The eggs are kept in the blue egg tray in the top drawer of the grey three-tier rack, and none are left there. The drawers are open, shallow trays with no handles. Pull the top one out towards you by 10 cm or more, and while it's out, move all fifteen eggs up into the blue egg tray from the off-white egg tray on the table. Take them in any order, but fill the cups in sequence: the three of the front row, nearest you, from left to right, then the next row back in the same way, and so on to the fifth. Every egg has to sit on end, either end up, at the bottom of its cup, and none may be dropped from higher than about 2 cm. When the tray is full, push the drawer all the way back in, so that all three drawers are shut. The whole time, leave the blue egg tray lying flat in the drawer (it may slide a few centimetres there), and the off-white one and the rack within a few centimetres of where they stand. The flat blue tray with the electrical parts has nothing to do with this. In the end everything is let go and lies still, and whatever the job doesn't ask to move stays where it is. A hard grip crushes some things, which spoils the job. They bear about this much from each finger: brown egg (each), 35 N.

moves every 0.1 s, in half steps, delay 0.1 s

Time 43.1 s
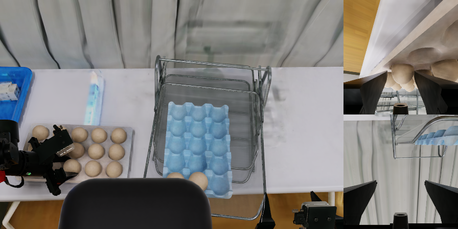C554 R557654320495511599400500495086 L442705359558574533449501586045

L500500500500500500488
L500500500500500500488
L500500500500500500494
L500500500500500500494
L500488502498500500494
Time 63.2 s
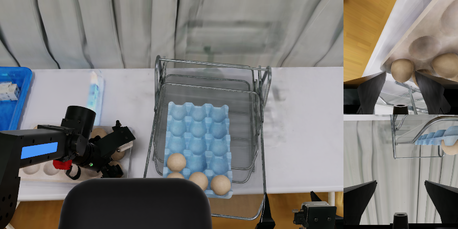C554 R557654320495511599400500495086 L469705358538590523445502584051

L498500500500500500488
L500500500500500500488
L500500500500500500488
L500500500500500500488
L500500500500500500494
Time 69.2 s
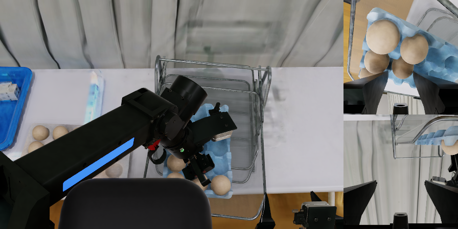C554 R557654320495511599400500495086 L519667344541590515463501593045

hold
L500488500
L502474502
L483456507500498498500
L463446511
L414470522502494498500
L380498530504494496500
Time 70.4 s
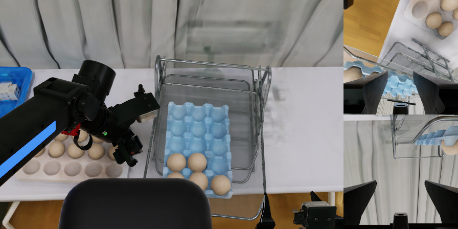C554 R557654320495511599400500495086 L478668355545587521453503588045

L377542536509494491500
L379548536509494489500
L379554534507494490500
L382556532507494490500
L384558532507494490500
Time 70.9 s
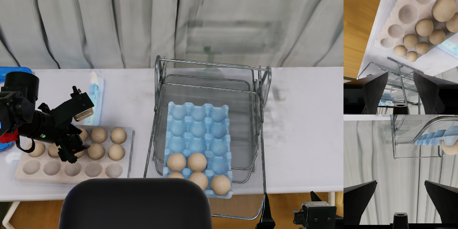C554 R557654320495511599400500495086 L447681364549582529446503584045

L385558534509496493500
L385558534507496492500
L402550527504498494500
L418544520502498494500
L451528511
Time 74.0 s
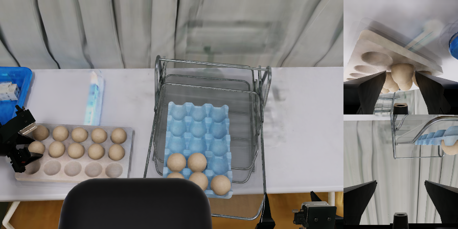C554 R557654320495511599400500495086 L416706373553577536442502581051

L500500502500500500488
L498498504500500500488
L500498502500500500488
L500500498500500500488
L500500498500500500494
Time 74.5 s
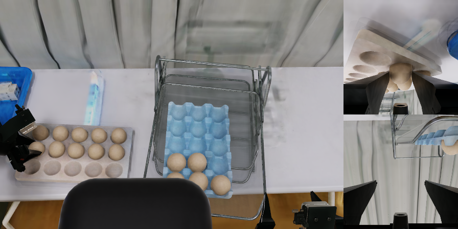C554 R557654320495511599400500495086 L416706373553577536442502581039

L500500500500500500494
L500490502500500500494
L500478504500500500504
L504446504
L506420502
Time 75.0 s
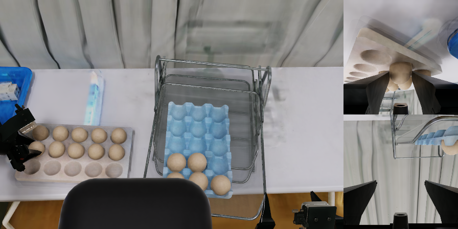C554 R557654320495511599400500495086 L416703373553577535442503581039

L544406497502506502500
L581408486500510502500
L612422478498514500500
L618434474498514500500
L614442476498514502500
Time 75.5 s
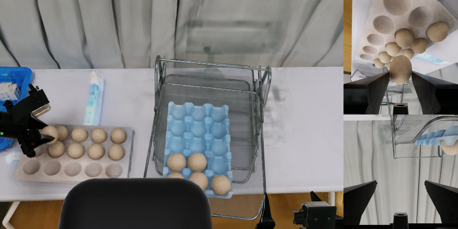C554 R557654320495511599400500495086 L436682370556577531450501587039

L614442478498516502500
L616442478500518502500
L616442476498518502500
L616440480500518502500
L616440480500518502500
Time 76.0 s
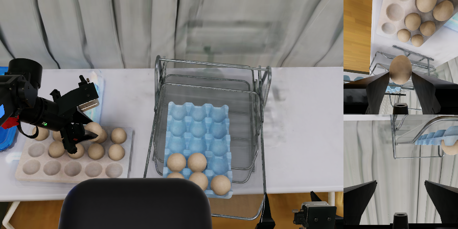C554 R557654320495511599400500495086 L465669364561577520466502594039

L618442478502518502500
L618446476500518502500
L620450476500518502500
L620456476500516502500
L620468470500514502500
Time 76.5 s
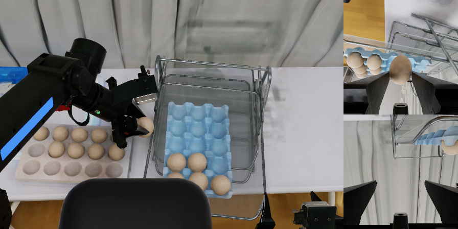C554 R557654320495511599400500495086 L495656358563577509483502599039

L620474468500514502500
L619490462500514502500
L615504456500512502500
L591520458502508502500
L573526465504504502500
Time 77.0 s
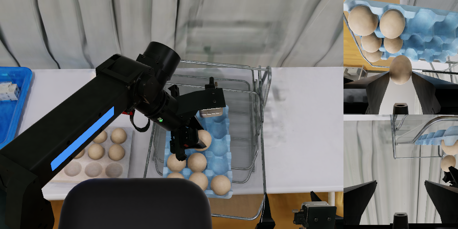C554 R557654320495511599400500495086 L524655346563577499497503600039

L543522483
L527518492
L510508503
L503500508
L501496508
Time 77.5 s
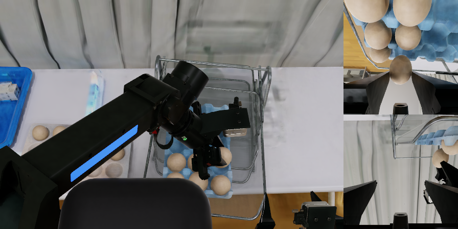C554 R557654320495511599400500495086 L530659343562578499498503600039

L501496508
L501496508
L501496508
L502496506
L502496504
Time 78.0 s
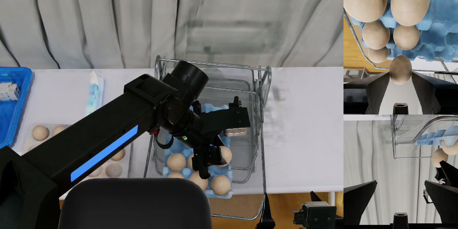C554 R557654320495511599400500495086 L530659343562578500497502600039

hold
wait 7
L500516500
L502532500
L500546498
L500550498
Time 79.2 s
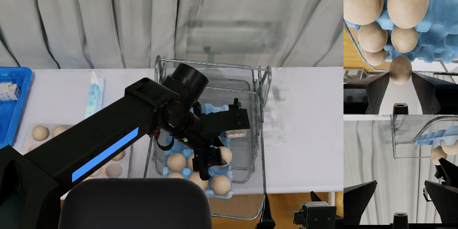C554 R557654320495511599400500495086 L530663344563578501496501600039

L500540500
L500530500
L498518500
L498514498
L498512498
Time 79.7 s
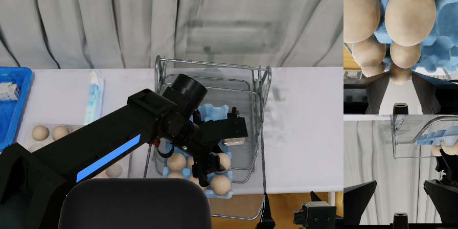C554 R557654320495511599400500495086 L531667344563578502496501600039

L498512498
L496512498
L496512498
L498508498
L500504498
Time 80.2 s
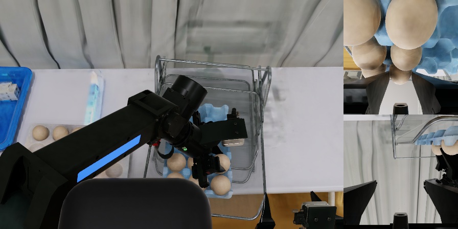C554 R557654320495511599400500495086 L531668343563578501496501600039

hold
hold
L500500500500502500514
L500500500500502500507
hold
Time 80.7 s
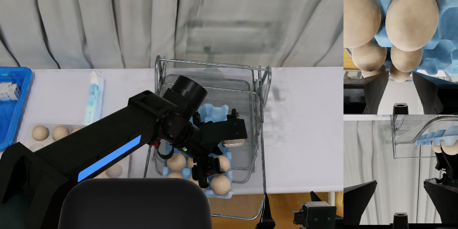C554 R557654320495511599400500495086 L531669343563578501496502600048

hold
hold
hold
hold
L500488502
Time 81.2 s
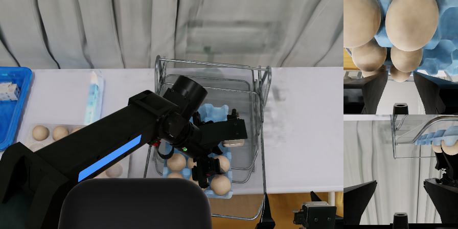C554 R557654320495511599400500495086 L531669343563578501497502600046

L502476502
L485452507498496500500
L469438510498494502500
L418454522498486504500
L379478534498480506500
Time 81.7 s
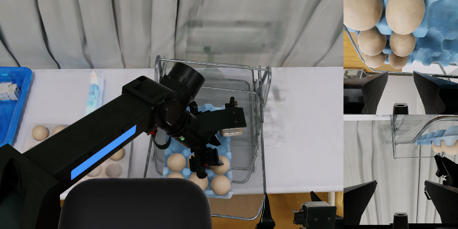C554 R557654320495511599400500495086 L525659346562578502493502600046

L357510540495476510500
L357526536495474510500
L365534533495472510500
L369538537497470510500
L371546539499468512500
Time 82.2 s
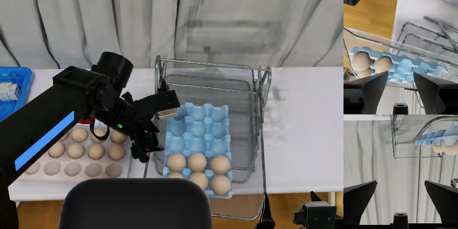C554 R557654320495511599400500495086 L491665355555583512470506595046

L371552539499468514500
L373556539499468514500
L373562539499466512500
L375572537497468512500
L375572537497468514500
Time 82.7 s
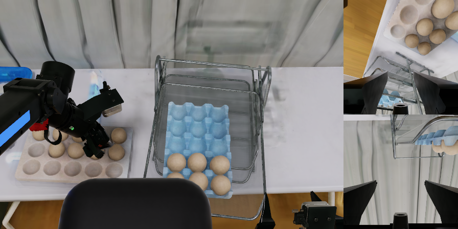C554 R557654320495511599400500495086 L461679364543587522446505584046

L377572536497470512500
L377572536497472512500
L394562531497480510500
L410550528499484508500
L440532520502492504500
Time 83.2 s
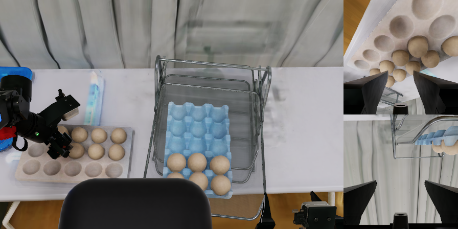C554 R557654320495511599400500495086 L435695371532591527430504571046

L459522513500496504500
L481508509
L492502501
L496502498
L496502498
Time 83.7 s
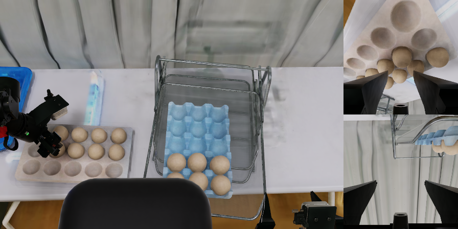C554 R557654320495511599400500495086 L430697373530591528429502570046

L496502498
L496502498
L496502498
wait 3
L498516498500498500508
L498530496500498500508
L500540498500500500505
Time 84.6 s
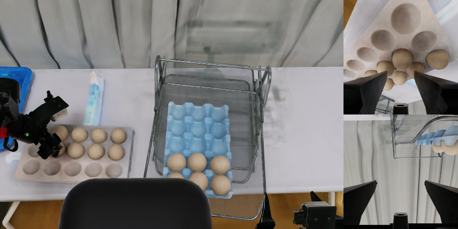C554 R557654320495511599400500495086 L430700373530591527428503570053

L500540502
L500530504
L500520502
L500508502
hold
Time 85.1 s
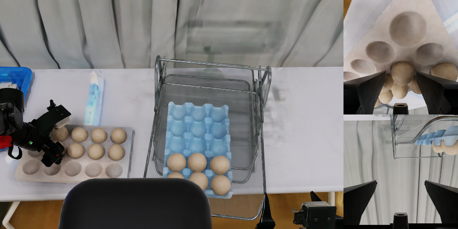C554 R557654320495511599400500495086 L429706373530591527428503570054

hold
hold
L502502500502500500494
L502502500502500500494
L500500500500500500488
L500498502500500500488
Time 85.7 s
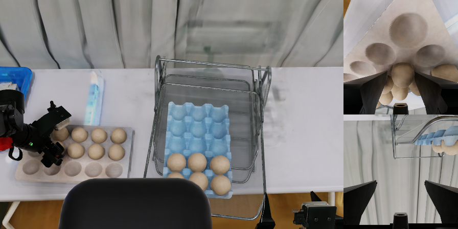C554 R557654320495511599400500495086 L429707372530591528428502570045

L502498502500500500488
L502498502500500500488
L500498502500500500494
L502498500500500500494
L502488502500500500494
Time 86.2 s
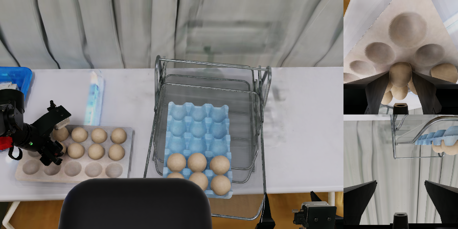C554 R557654320495511599400500495086 L429706373530591528428502570040

L502478504500500500504
L504446504
L506418504
L540400495
L571400481
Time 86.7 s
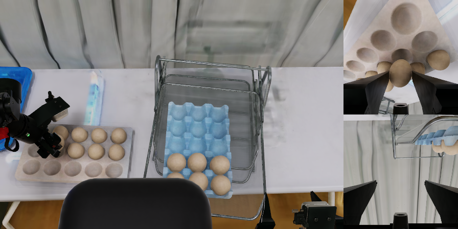C554 R557654320495511599400500495086 L431693374529591529428501570040

L602410471
L611420468
L608426469498494500500
L604424471498492500500
L608426473498494500500
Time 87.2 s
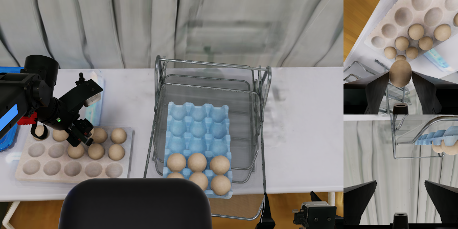C554 R557654320495511599400500495086 L458673367529591528430501571040

L610426476
L614434474
L616444472500494500500
L620462474500492500500
L622476476500492500500
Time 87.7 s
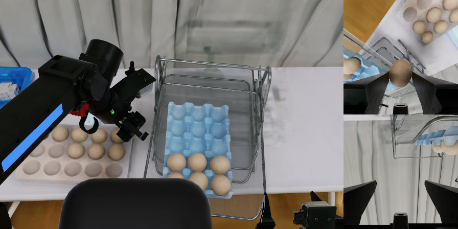C554 R557654320495511599400500495086 L487658361529591528429501571040

L604498479498494500500
L585506484500494500500
L553506494502494502500
L534502498502494500500
L514498503
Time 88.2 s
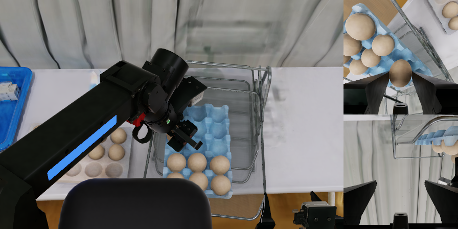C554 R557654320495511599400500495086 L507660356528592527429501570040

L504496506
L499496508
L500496506
L498498506
L498498506
L500498504
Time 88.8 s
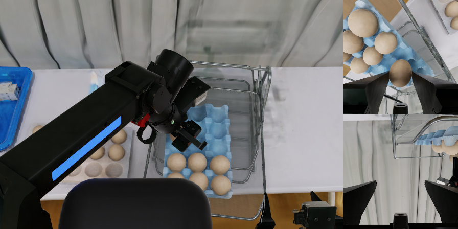C554 R557654320495511599400500495086 L508660356528592527428501569040

L500498504
L500498504
hold
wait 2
L500516500
L498534498
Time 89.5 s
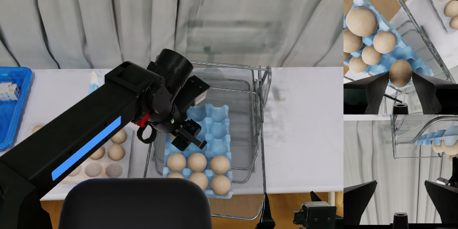C554 R557654320495511599400500495086 L508660357528592529427501569040

L496548498
L498546500
L500530502
L502518500
L502508500
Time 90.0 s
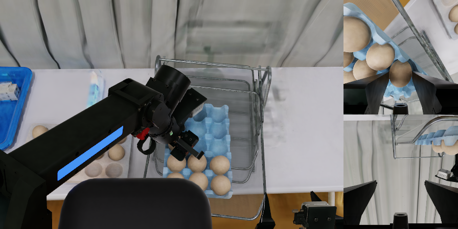C554 R557654320495511599400500495086 L507670356528592529427501568040

L500504498
L500504496
L500504496
L500502496
hold
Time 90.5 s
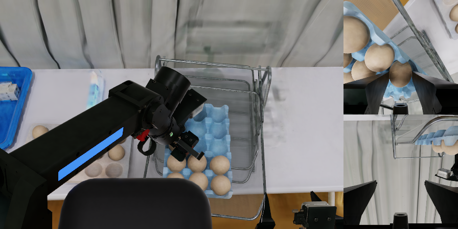C554 R557654320495511599400500495086 L507670356528592529427501568040

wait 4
L500500500500500500514
L500500500500500500506
hold
hold
hold
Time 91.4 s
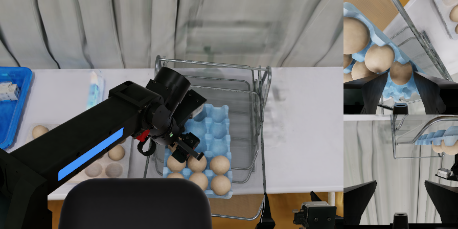C554 R557654320495511599400500495086 L507670356528592529427501568046

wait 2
L500490500
L502478502
L492452505
L479434509
L433464513500504500500
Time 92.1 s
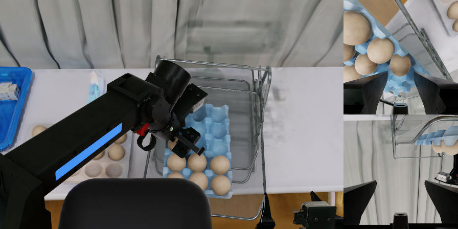C554 R557654320495511599400500495086 L506662357528591529427501568046

L390502520500506500500
L372538527502508500500
L382554528504512496500
L394560529506514494500
L398564531508514495500
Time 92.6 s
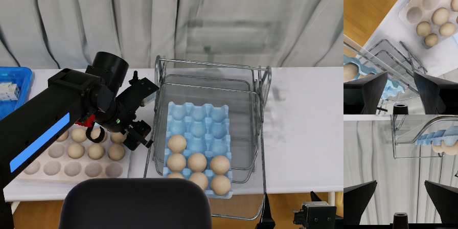C554 R557654320495511599400500495086 L478670363531591528429502571046

L400568531508514495500
L404576529506516494500
L404582525504514494500
L406580526504514496500
L422568523504512496500
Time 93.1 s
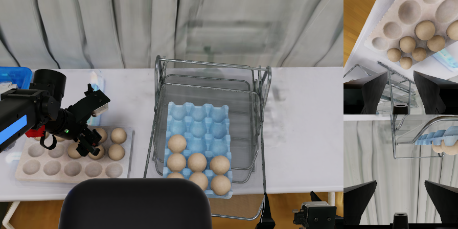C554 R557654320495511599400500495086 L452688369536589529434502575046

L437558518504510496500
L463534513504508496500
L477522510502506496500
L494510506
L500504502
